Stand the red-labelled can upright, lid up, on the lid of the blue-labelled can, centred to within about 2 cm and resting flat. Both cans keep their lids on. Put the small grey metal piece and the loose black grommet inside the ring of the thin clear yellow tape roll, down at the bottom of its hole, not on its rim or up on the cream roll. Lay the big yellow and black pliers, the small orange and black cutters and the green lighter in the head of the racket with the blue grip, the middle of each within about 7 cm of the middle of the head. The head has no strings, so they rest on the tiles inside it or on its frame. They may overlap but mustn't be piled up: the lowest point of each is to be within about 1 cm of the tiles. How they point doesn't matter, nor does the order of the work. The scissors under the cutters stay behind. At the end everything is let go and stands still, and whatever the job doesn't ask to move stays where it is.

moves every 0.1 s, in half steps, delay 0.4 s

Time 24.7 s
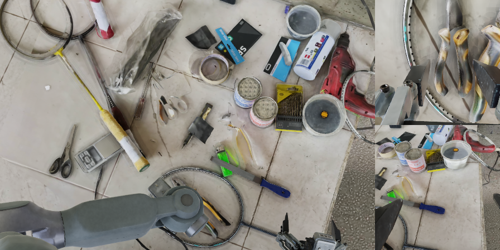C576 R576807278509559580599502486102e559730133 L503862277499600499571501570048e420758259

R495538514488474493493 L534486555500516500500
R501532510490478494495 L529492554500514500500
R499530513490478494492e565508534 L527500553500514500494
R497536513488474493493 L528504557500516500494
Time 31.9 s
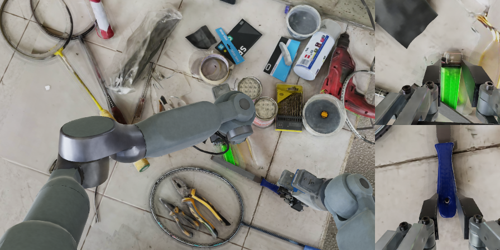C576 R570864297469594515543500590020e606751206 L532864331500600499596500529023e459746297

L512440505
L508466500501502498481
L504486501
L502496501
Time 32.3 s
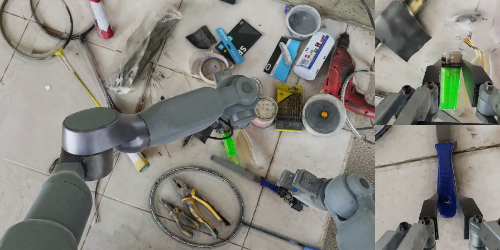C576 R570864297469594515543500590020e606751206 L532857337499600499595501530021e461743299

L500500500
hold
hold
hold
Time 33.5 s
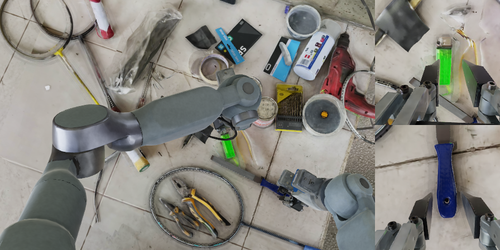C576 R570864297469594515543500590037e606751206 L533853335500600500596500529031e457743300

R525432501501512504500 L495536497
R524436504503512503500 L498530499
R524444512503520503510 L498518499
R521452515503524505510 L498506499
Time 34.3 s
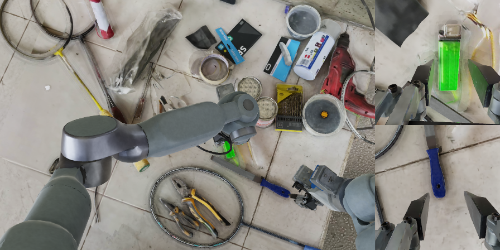C576 R576847297468593520554501584045e612746199 L534863330500600500596500527039e460746297

R512482507501512504500
R510486508502510501500 Le503492510
R512490505501508502500 Le501490510
R508488506501508502500 L497500503
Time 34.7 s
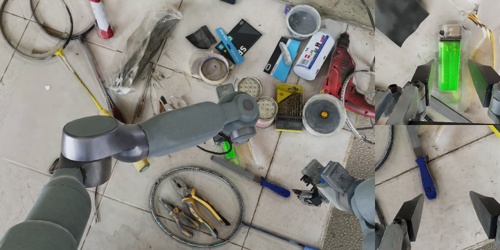C576 R578842300468591526565501576056e612745195 L533863330500600500596500527039e460746297

R512488505501510502500e489508489
R507490504501508502500e487508489
R503494503
hold
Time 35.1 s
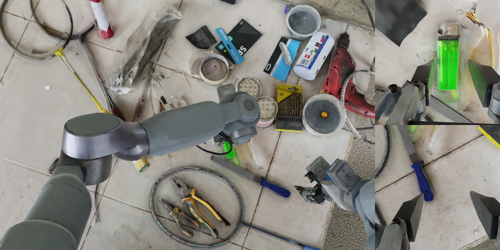C576 R580839302468590529570502571056e611746193 L534863330500600500596500527039e460745298

hold
hold
hold
L500502500
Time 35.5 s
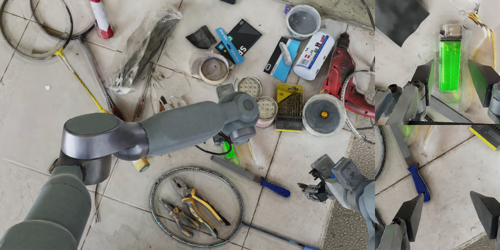C576 R581837303469590531573503568056e610747192 L533863330500600500596500527039e460745298

L500504500
L500506500
L500506500
L501506498
L499506498
L499506498
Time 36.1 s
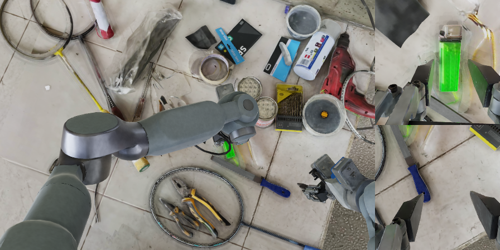C576 R581837303468590530573503568056e610747192 L533864330500600501596500527039e460745298

L499506498
L499506498
L501506496
L499506496
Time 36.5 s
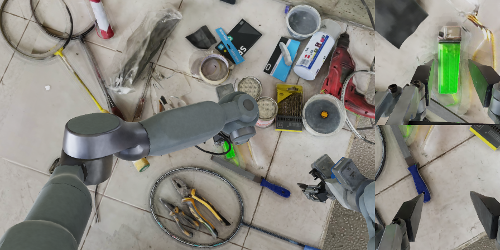C576 R581837303468590530573503568056e610747192 L534864330500600501596500528039e461745298

L499506498
L499506498
L500500500
hold
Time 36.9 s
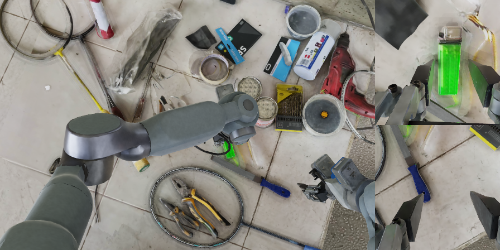C576 R581837303468590530573503568056e610747192 L534865330500600500596500528039e461745297

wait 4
L500500500500500500460
L500500500500500500460
L500500500500500500471
L500500500500500500478
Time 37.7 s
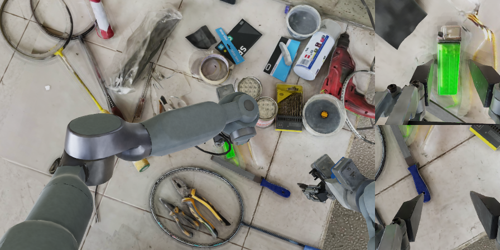C576 R581837303468590530573503568056e610747192 L534865330500600500596500527040e462745297

L502500499500500500478
L502500499500500500478
hold
hold
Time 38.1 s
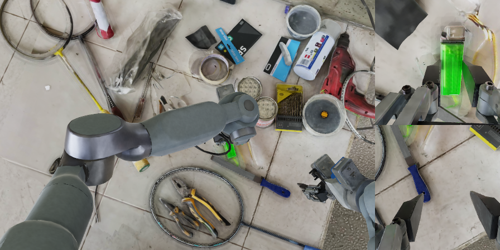C576 R581837303468590530573503568056e610747192 L534865330500600500596500527023e461745297

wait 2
L500474500
L500448500
L507432502
L511428501
L508456500
L506482500
hold
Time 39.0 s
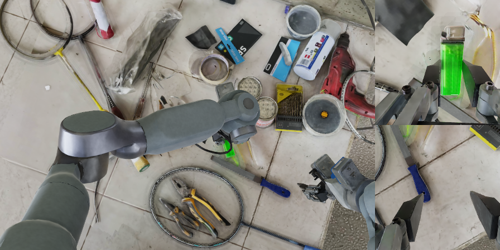C576 R581837303468590530573503568056e610747192 L533859330499600500596501528023e459744299

hold
hold
hold
L495500481500492500490
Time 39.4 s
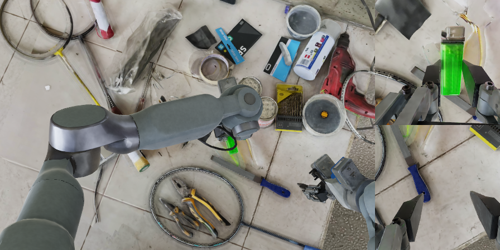C576 R581837303468590530573503568056e610747192 L534852330500600501596500527023e455742300

L487500460500486500490
L483500436498480499490
L483498430499478498490
L486498431499480498490
L486496431499480498490
L483496430499478498490
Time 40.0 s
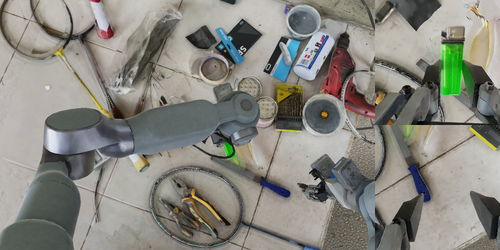C576 R581837303468590530573503568056e610747192 L531852325499600501594500535023e452744299

L484498432499478498490
L484512434498480499490
L484520442500482500490
L485524450500484500490
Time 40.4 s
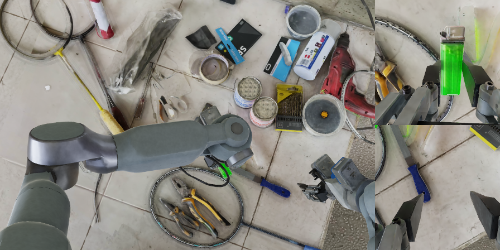C576 R581837303468590530573503568056e610747192 L527852312500600501587500550023e444748294

L493516467499490498490
L496520486
L499524498
L499526498
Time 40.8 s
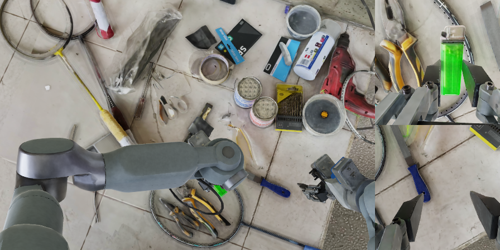C576 R581837303468590530573503568056e610747192 L523855300500600500578500562023e439751288

L499522498
L500518500
L500516500500498500490e505512482
L500516500e507512479
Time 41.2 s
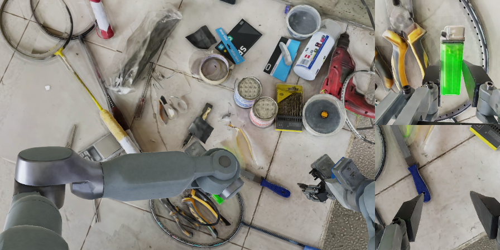C576 R581837303468590530573503568056e610747192 L523859296501600500576500565023e438753284

L499516498
L501516502
L501508502500500500514
L501502502500500500509
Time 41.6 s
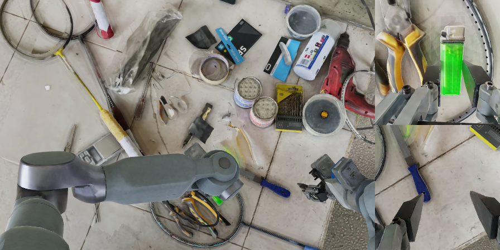C576 R581837303468590530573503568056e610747192 L523863296501600500576499565023e439755282

L501500502500500500507
hold
hold
hold
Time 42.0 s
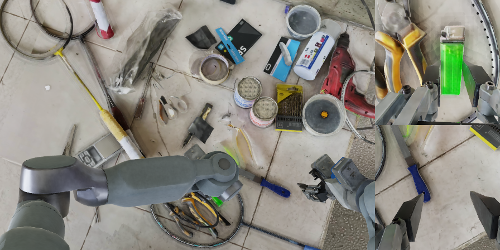C576 R581837303468590530573503568056e610747192 L522865296500600500576500565027e440756281

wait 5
L502478501
L502456501
L490428515
L475414523
L460444538502502499494
L455480541501504498494e455484502
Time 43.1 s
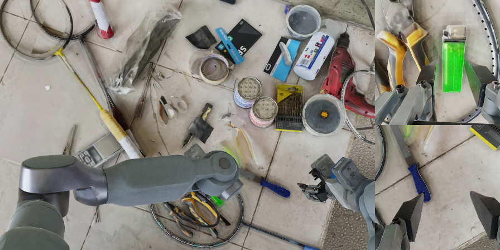C576 R581837303468590530573503568056e610747192 L522862296500600499576501565031e438755281

L441502541500504500495e453484496
L437506542500502500494
L441506543500502500495
L439506543
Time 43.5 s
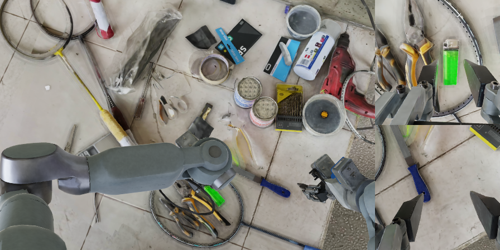C576 R581837303468590530573503568056e610747192 L516851301500600500577500564028e431750285

L443508540500500500494
L448506539500500500495
L456506530
L466504526
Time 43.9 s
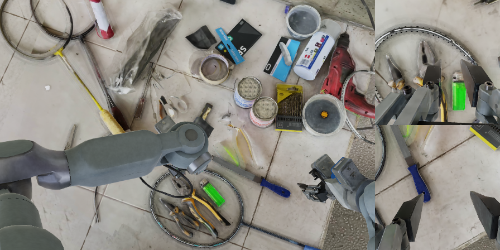C576 R581837303468590530573503568056e610747192 L504852310500600500578500562022e422747285

L474504519500502500500
L479502516
L483502513
L485502512
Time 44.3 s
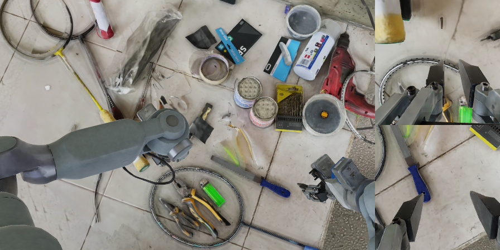C576 R581837303468590530573503568056e610747192 L495853317500600500578500562017e417743286

L487500512
L486500510
L486500510
L488502509
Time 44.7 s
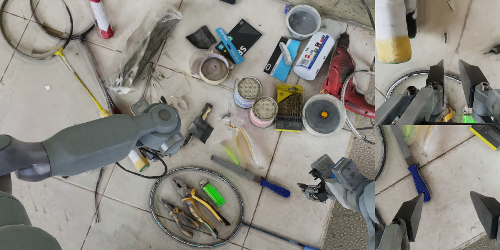C576 R581837303468590530573503568056e610747192 L491853319500600500579500561017e415742286

L493502506
hold
hold
hold
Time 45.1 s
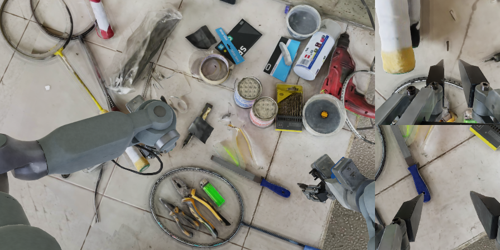C576 R581837303468590530573503568056e610747192 L488854321500600500579500561017e414741286

L498518501
L496534501500498500500
L495530497
L495526495
L497524497500498500500
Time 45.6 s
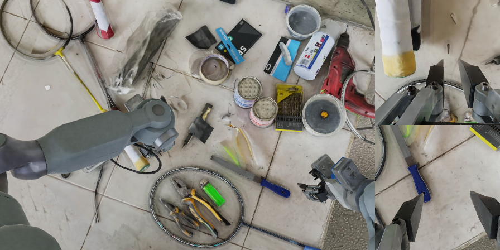C576 R581837303468590530573503568056e610747192 L488854322500600500579500561017e414741286

L497526495
L497522495
L499516496
L499516496
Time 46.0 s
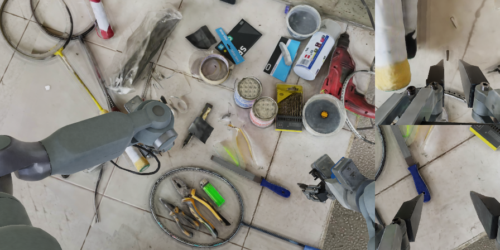C576 R581837303468590530573503568056e610747192 L488859323500600500578500563017e415743285

L499518496
L499514496
L497510497
L499510496
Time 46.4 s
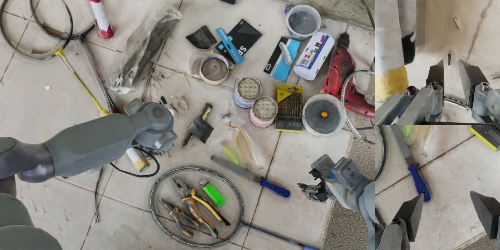C576 R581837303468590530573503568056e610747192 L487863322501600500577500563017e417744285

L501508496
L501504496
L500504494
L500504494
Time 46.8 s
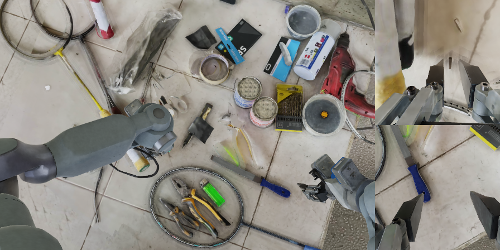C576 R581837303468590530573503568056e610747192 L487865322500600500577500563017e418745285

L498504494
L498504494
L500504494
L500504494
L500504494500500500495
L498504494500500500495
L498504494500500500494
L498502494
L498502494
L497502495
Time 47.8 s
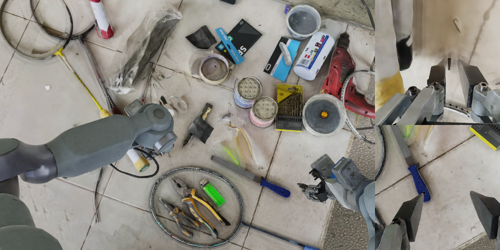C576 R581837303468590530573503568056e610747192 L487865323501600500577499563014e418745284

L497502497
L497502497
L497502497
L497502497
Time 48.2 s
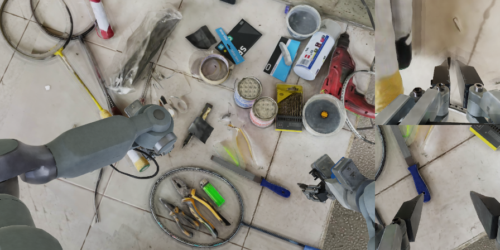C576 R581837303468590530573503568056e610747192 L487865322501600500577499563009e418745284

L497502497500500500495
L497502497500500500495
L498502499501500502495
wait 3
L500488500500500500507
L500474500
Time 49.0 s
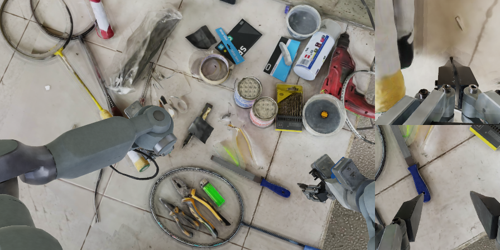C576 R581837303468590530573503568056e610747192 L487866322501600500577499563002e418745284

L503450503
L508434506
L513438511
L515452510
